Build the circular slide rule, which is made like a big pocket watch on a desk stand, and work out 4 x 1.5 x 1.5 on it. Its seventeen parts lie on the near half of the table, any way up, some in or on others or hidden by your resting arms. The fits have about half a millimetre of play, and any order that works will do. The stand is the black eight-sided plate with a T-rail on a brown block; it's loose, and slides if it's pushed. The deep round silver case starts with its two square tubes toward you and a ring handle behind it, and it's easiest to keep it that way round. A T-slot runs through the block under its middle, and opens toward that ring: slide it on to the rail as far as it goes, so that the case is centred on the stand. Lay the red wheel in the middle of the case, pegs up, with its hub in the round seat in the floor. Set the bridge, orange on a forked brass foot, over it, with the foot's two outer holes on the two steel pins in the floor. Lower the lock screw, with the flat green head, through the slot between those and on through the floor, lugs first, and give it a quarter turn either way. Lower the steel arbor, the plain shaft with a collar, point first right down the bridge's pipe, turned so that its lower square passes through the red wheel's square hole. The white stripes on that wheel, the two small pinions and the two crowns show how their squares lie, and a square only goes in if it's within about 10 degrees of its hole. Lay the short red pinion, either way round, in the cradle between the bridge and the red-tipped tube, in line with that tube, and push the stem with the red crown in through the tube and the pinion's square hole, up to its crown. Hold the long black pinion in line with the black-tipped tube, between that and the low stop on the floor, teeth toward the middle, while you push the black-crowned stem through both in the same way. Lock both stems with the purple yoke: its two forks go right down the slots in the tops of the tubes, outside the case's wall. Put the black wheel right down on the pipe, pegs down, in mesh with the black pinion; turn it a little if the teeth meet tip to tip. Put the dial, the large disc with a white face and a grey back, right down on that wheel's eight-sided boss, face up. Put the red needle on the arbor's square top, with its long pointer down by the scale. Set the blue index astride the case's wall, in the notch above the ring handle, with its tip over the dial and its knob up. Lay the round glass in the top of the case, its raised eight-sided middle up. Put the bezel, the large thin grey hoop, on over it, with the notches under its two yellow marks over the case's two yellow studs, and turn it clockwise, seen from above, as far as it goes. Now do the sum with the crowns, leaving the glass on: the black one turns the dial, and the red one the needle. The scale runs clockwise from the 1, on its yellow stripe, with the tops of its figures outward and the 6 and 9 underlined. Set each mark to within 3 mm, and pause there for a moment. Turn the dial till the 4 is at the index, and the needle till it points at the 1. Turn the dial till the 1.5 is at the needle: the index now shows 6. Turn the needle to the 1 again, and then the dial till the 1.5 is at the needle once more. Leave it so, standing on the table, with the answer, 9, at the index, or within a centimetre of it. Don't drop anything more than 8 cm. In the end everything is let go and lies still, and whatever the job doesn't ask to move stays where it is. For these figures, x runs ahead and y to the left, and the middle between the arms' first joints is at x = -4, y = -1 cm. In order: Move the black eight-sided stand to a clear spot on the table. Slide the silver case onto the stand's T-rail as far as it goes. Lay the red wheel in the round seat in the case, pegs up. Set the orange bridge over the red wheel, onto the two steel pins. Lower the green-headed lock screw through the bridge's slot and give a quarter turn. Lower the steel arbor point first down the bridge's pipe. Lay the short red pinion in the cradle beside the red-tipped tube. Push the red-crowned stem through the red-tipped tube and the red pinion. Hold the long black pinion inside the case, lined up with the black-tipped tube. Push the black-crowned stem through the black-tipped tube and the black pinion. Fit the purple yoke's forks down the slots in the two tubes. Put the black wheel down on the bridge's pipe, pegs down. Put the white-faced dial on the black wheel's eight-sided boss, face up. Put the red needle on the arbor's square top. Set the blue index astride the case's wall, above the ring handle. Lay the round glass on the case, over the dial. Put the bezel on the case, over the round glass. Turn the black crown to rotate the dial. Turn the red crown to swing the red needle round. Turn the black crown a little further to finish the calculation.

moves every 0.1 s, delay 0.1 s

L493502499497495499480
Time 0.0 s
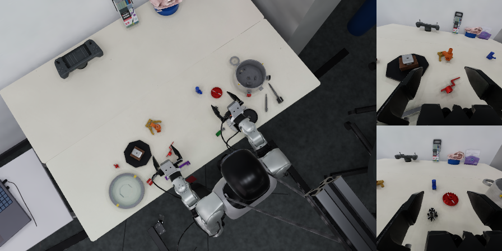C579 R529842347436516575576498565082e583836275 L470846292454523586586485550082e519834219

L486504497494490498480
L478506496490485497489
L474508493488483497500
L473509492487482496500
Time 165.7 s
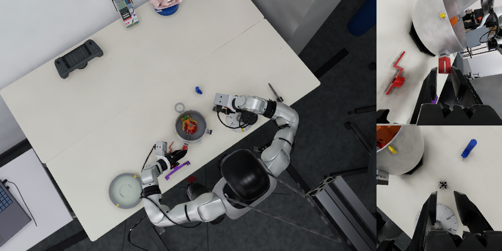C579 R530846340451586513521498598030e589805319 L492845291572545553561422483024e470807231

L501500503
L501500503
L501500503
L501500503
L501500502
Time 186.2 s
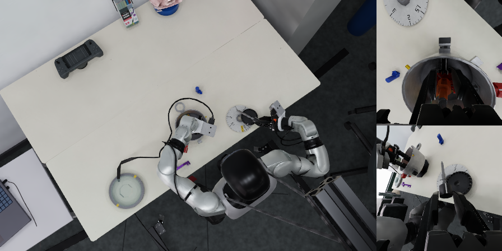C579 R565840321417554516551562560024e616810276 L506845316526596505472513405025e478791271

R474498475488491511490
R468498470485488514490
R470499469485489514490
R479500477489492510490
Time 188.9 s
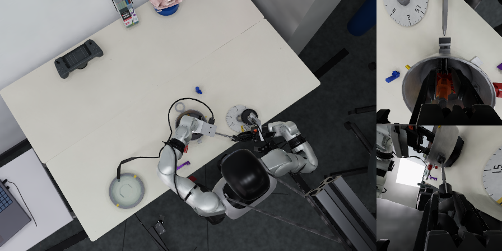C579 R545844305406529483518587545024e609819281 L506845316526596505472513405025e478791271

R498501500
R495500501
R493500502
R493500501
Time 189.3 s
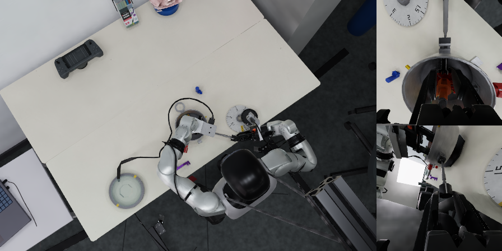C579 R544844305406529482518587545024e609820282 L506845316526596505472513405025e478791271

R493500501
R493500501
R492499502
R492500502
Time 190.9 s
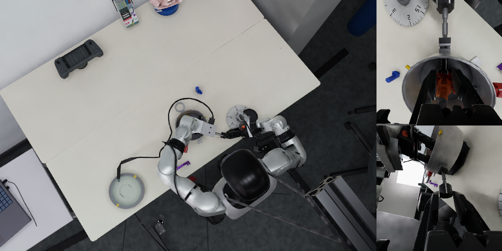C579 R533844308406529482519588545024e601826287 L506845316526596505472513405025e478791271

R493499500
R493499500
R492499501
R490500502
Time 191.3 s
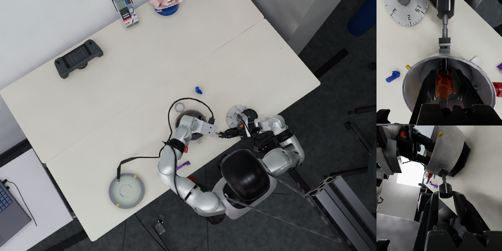C579 R531844309406529481519588544024e600827288 L506845316526596505472513405025e478791271

R492500501
R492500501 L500500499500500500514
R492499501 L500500499500500500506
R491500502
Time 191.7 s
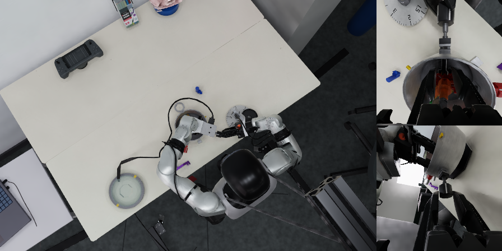C579 R528844310406529481518588544024e598828290 L506845316527596506472513405033e478791271

R491500502
R491500502
R493500501
R493500501
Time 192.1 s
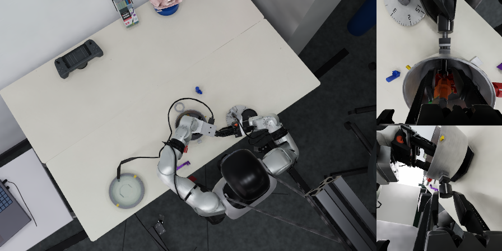C579 R526844310406529481518588544024e596829291 L506845316526596506473513405031e478791271

R492499501
R491500502
R494500501
R497500501
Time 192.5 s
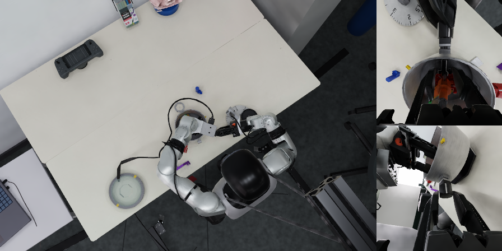C579 R524844311406529481518588544024e594829292 L506845316526596506473513405031e478791271

R498500500
R498500500
R498500500
R498500500
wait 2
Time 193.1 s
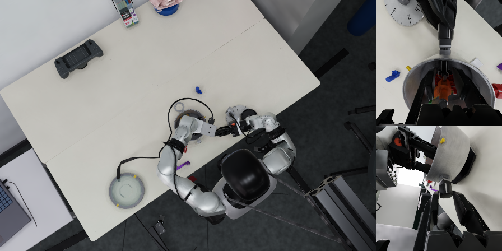C579 R523844311406529481518588544024e593829292 L506845316526596506473513405031e478791271

hold
R499500500501500500514 L499494500
R499500500501500500512 L498487500
R500499500501500501508 L496475500
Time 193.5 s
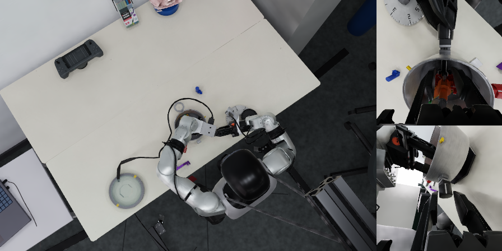C579 R523845311406530481519588544035e593830292 L505844315525597505473513405031e478790270

L498469500
L500475500
L502479499
L501480500
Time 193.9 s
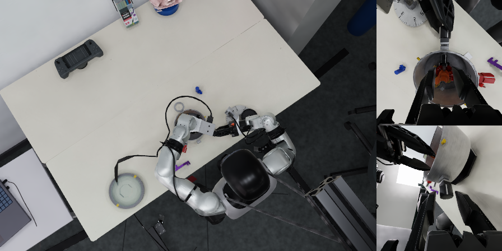C579 R523844311406529481518587545035e593830292 L504836315525597505473513405031e477786269

L500480500
L501483500
L501486500
L502487501
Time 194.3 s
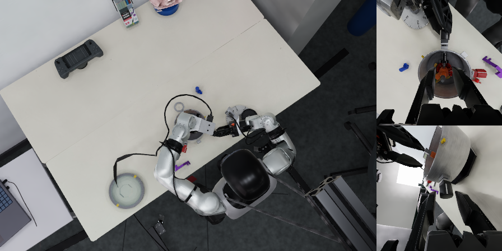C579 R523844311406529481518588545035e593830292 L503831315526597505473513405031e477784269

L501488501
L501488501
L501489500
L501491501e502488499
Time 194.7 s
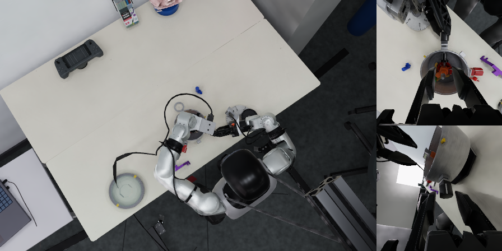C579 R523844311406529481518588545035e593830292 L504828315526597505472512405031e477781269

L501493501e502490500
L501497500
hold
hold
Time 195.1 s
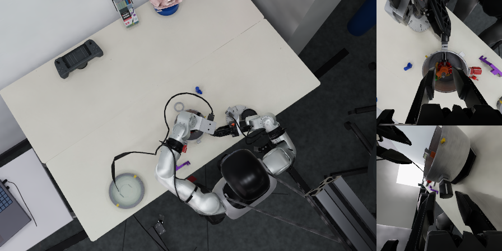C579 R523844311406529481518587545035e593830292 L504826315526596505472513405031e477780268

L500500500e499501499
L500501498500498497500e496504496
L499502495499495493500e492509492
L499501492499493489500e489514487
L498501489499490487500e486519483
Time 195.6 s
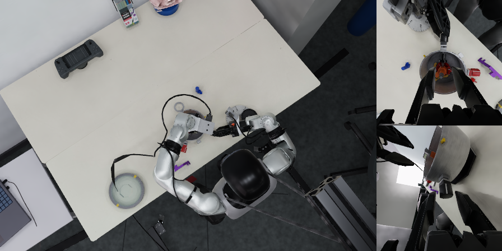C579 R523844311406529481518587545035e593830292 L503828313532595506479513403031e475783265

L496500486499488486500e485521477
L492499484500486486500e485522472
L487498481500484487500e486522467
L482498478500482489500e488521462
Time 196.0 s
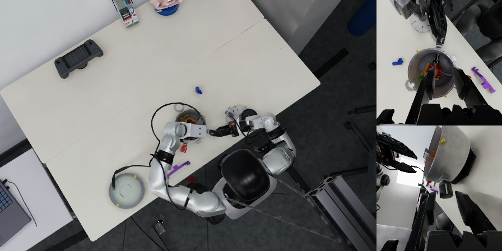C579 R523844311406529481518587545035e593830292 L499830306547588510500511401031e470790256

L478496476501480492500e491517459
L475497473500480495500e494513457
L474497470499480499500e498508457
L474497468498481502500e501503458
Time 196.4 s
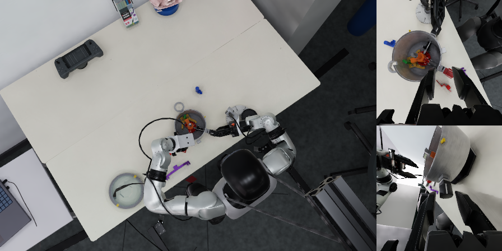C579 R523844311406529481518587545035e593830292 L492831296551584519524507403031e467795242

L474496466497482506500e503497460
L476496465495484509500e505493464
L479496466494486511500e506489468
L482496468493489511500e507487473
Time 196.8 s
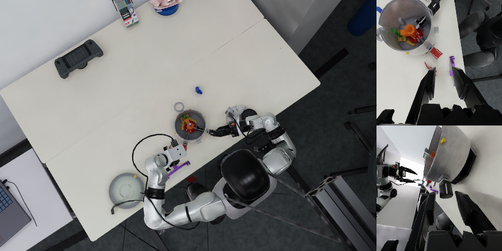C579 R523844311406529481518587545035e593830292 L482832281539589523547502412031e469794227

L486496471493491511500e507485478
L489496475493494511500e506486483
L492496479494496510500e506487487
L494497484495497508500e504490491
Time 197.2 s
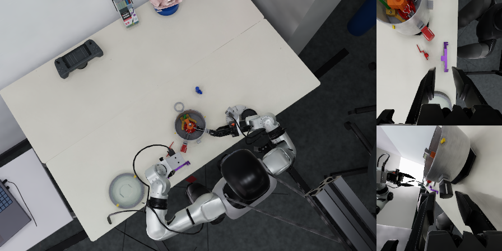C579 R523844311406529481518587545035e593830292 L478830272526595517555500416031e471790221

L496498490497498505500e503493494
L498499495499499503500e501497497
L499500497
L499501498
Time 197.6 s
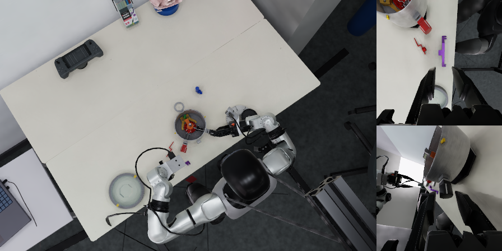C579 R523844311406529481518587545035e593830292 L477830269522596516556501417031e472788219

L499501498
L499502498
L499502498
hold
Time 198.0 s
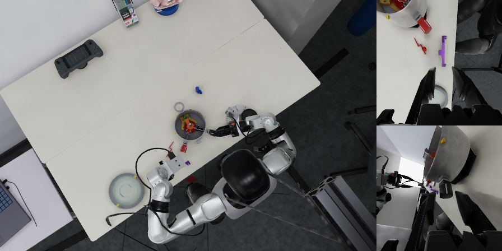C579 R523844311406529481518587545035e593830292 L477830269521596516556501417031e472788219

hold
L500510500499500500495
L500518500499500500495
L501521500
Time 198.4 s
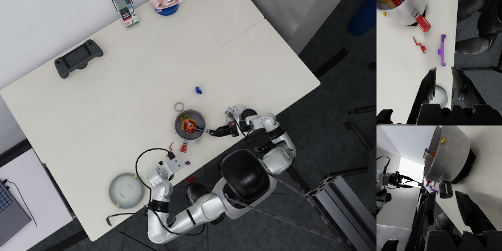C579 R523844311406529481518587545035e593830292 L477833269521597514556500417026e472789219

L500518500
L500514501e500500500
L500512501e500499500
L501510500
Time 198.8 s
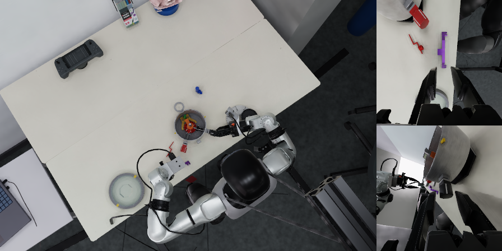C579 R523844311406529481518587545035e593830292 L476838269519597514556501417026e471791219

L503510500
L502510500
L501510501
L500508501
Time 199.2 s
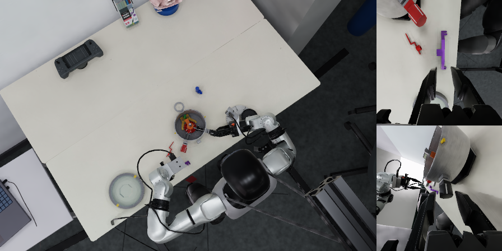C579 R523844311406529481518587545035e593830292 L477841269521597514556500417026e471791219

L500505501
hold
hold
hold
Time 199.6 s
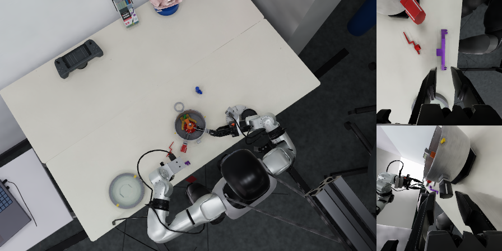C579 R523844311406529481518587545035e593830292 L477842268521597514556500417026e471792219

hold
hold
hold
L502508502
L503515502501500500500
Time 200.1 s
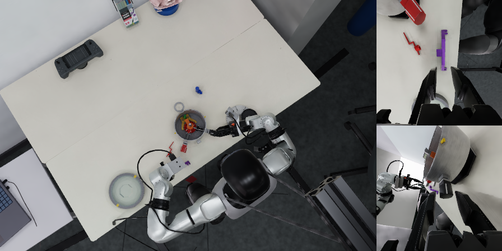C579 R523844311406529481518587545035e593830292 L477843269521597514556500417026e471793219

L503518502
L501513500
L502511500
L501510500
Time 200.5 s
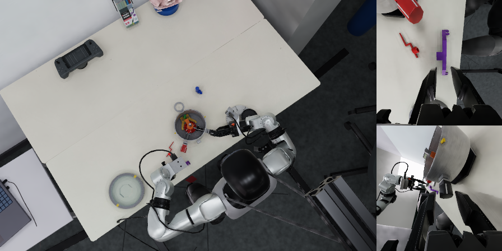C579 R523844311406529481518587545035e593830292 L478848270521597515556501417026e471796220

L502510501
L501508501
L501508501
L501508500
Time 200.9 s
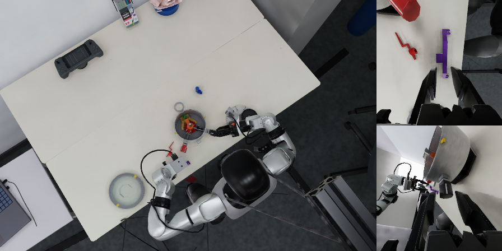C579 R523844311406529481518587545035e593830292 L479851270521597515556501417026e471799221

L501508501
L501504501500499501474
L501502500500499501474
L501500499500500500488
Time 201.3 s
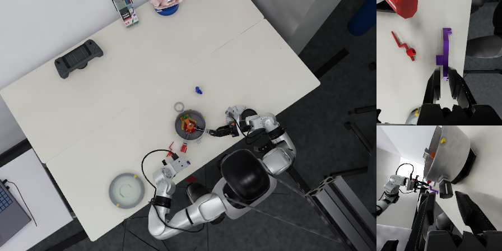C579 R523844311406529481518587545035e593830292 L479853270520597515557501418009e472800221

L501500499500501500492
L501500499500501500492
L500500499500500500492
hold
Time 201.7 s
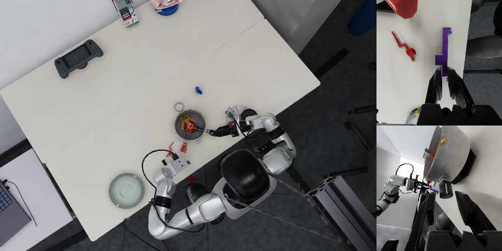C579 R523844311406529481518587545035e593830292 L479853270520597515556501417009e472800221

hold
hold
hold
R506498501
R513496503
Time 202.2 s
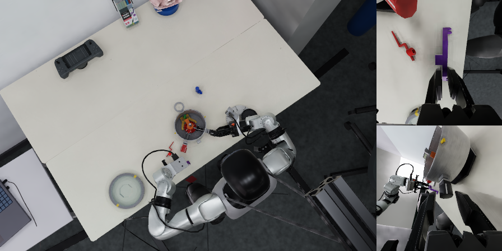C579 R524844311406529481518587545035e594829292 L479853270520597515556501417009e472800221

R521493505501498498500
R526491506503497496500
R524494508506494491540
R520497508509491487540
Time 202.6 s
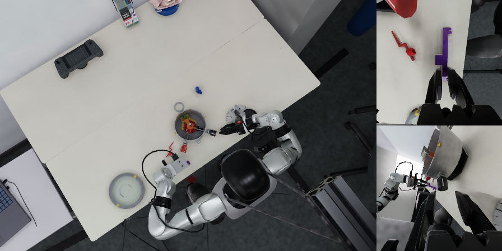C579 R532843313409536480522584549048e599824295 L479853270520597515556501417009e472800221

R517500509510490484533e511472526
R517502509510490483514e511469525
R517502509510490484505
R515502509510490485500
